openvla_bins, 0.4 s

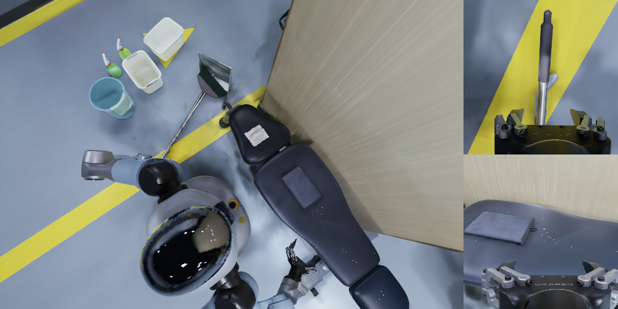R 332 413 1008, 52 -49 70, 76 65 -11, 104. L -512 35 1529, 0 -6 100, -87 -50 -3, 74. Camera 1634, 0 -20 -98

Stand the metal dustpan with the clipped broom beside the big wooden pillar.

128 128 128 128 128 128 255 141 111 152 119 122 127 182
